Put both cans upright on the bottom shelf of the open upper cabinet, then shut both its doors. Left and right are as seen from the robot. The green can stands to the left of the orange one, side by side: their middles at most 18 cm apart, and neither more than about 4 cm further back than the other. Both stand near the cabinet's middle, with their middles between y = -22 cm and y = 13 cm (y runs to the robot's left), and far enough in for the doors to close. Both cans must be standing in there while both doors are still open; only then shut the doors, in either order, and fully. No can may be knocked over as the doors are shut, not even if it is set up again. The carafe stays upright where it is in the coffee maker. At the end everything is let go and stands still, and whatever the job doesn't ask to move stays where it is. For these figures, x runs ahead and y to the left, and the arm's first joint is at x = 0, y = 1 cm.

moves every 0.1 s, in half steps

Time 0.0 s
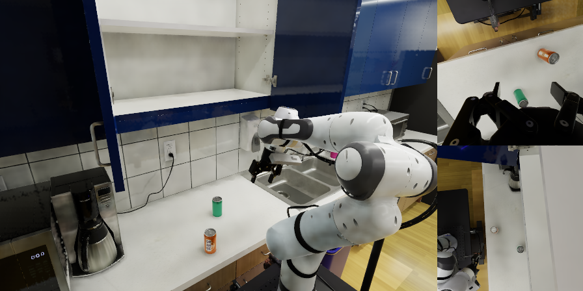C521 R547639486476597503409479464088e591562368

R491508497503492503500
R484518496504486504500
R466534495510472510500
R450546494516460515500
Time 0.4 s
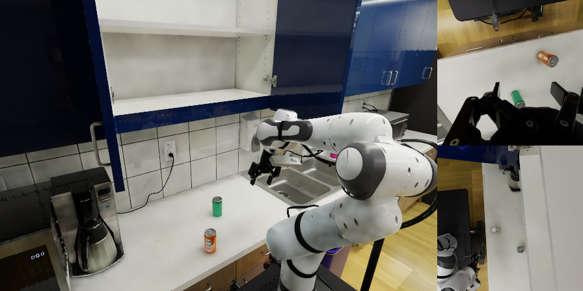C521 R545642486476597503413479456088e592562368

R436558491519450521500
R428564485520444525500
R425566483522442527500
R423566484522440527500
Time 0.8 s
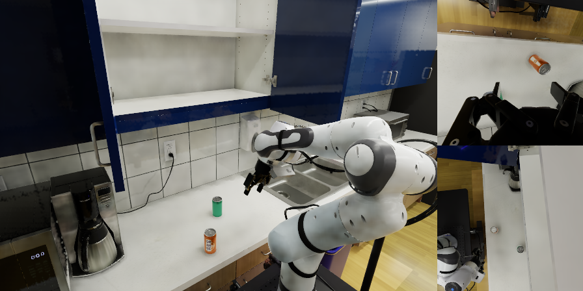C521 R536652484466594502430476432088e598563372

R423564484523440525500
R423564484523440525500
R423566487523440525500
R425568488523440525500
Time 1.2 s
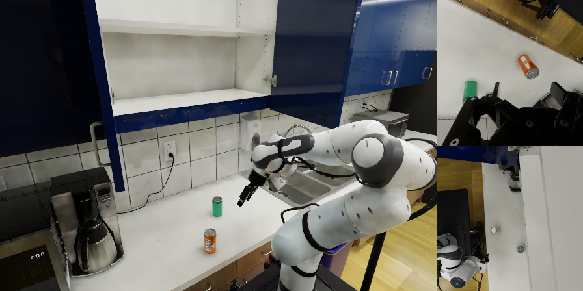C521 R526661481457590500454478414088e604563379

R428570491522440524500
R429570492522440524500
R429570495523440522500
R431572497521440521500
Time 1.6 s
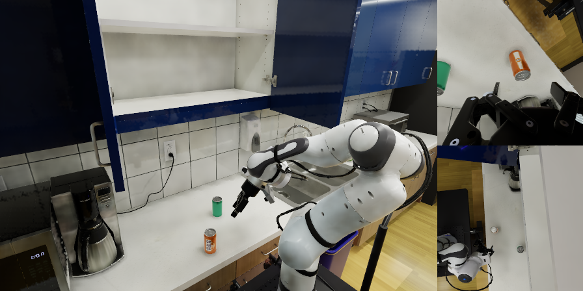C521 R514672477446584492489484402088e608562396

R433572497523442519500
R435570498521444518500
R444560506520452517500
R451550511519458515500
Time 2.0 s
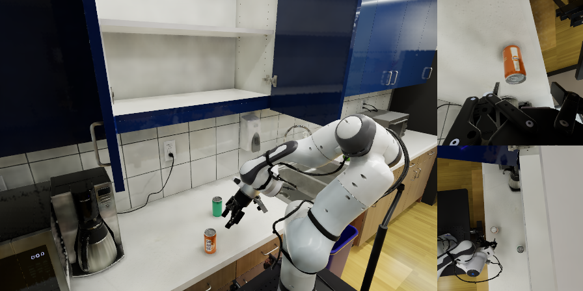C521 R505682474441579483518493402088e608563415

R463536515517468511500
R472526515514476508500
R483514517509486506500
R492508517507492504500
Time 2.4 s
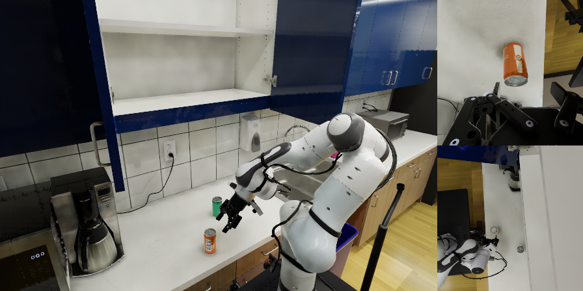C521 R501686473440578479531498405088e607565424

R496504518506496503500
R497502517
R497500514
R497500514
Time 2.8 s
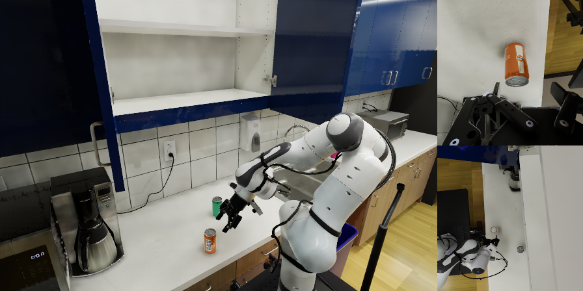C521 R501686474440577480532500405088e607565425

R497500511
R497502509
R499502504
hold
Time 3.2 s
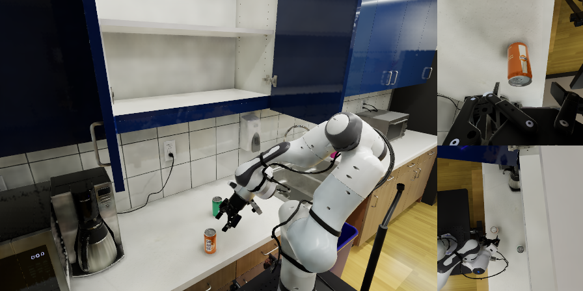C521 R500686475440577480532501405088e606565425

hold
hold
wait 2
R501496504500494500500
R504494510500486500500
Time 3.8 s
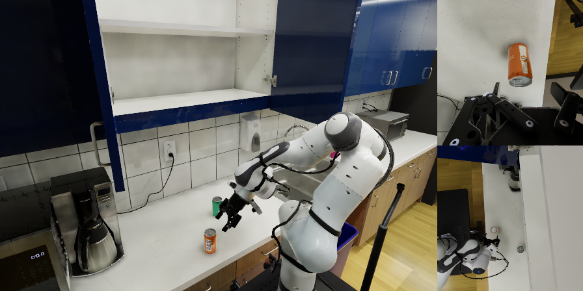C521 R500687476440578481533502406088e606565426

R507488515500472500500
R512486520497462500500
R512486520497464497500
R513488518497468497500
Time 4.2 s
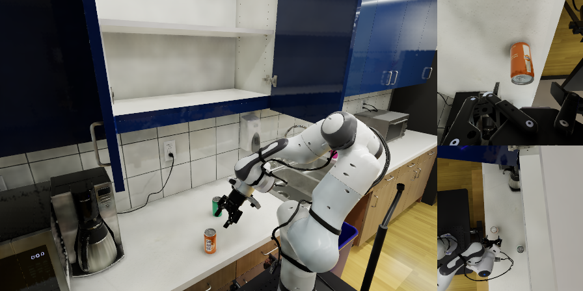C521 R501685478442577473544502410088e604565428

R511494508499478496500
R511498500499486496500
R511500494497490494500
R511502491497492494500
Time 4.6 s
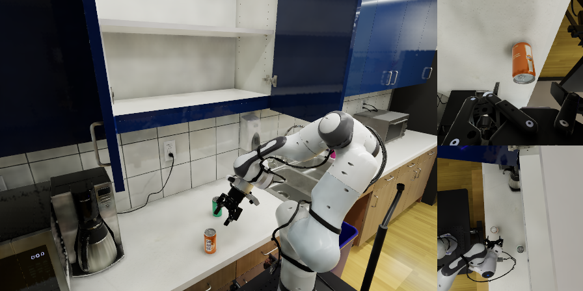C521 R501684480444577470550503413088e603565430

R511502491496492496500
R513502493497494497500
R510500496
R506500497
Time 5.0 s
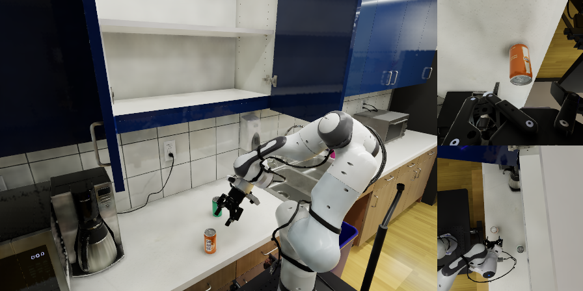C521 R502684480445577468552501415088e603565430

R503498497
hold
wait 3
R489514492
R479528485
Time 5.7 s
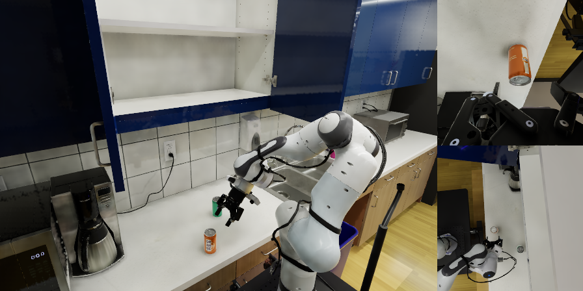C521 R502685479446577467553501415088e602565431

R459556474
R440578464
R434584461
R434580461
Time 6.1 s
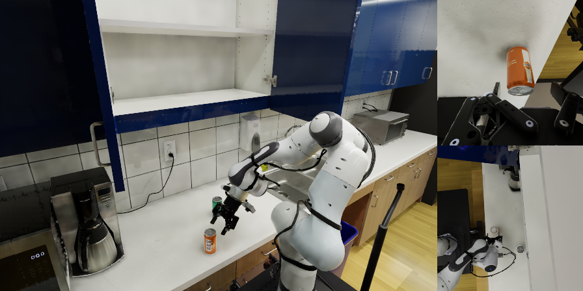C521 R497693475447578466554500416088e599567439

R447562471
R457548481
R473530490500506503500
R483516497501506501500
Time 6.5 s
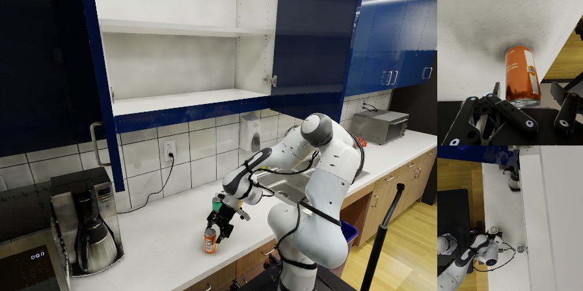C521 R491701471448578465555499416088e595571447

R489508503503506503500
R490504504503506503500
R490504504503506503460
R490504504503506503460
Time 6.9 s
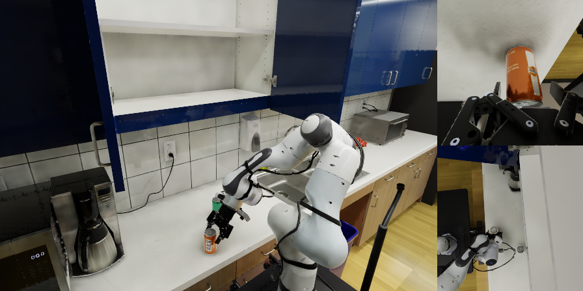C521 R491702472447577466554500416081e595571448

R492504500501504501460
R493504496501504501460
R496504496500502500460
R500502497500502500460
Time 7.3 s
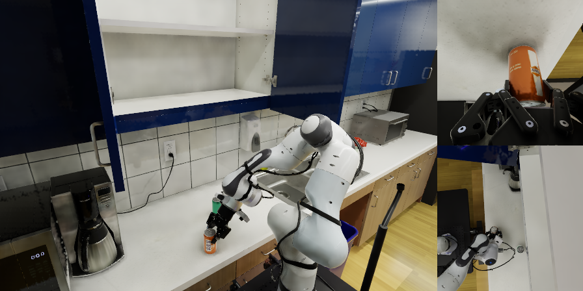C521 R489702472446577467553501415058e595572449

R501502499501500499460
R503502497501500499460
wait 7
R503486497
R503470497
R506440503501504499490
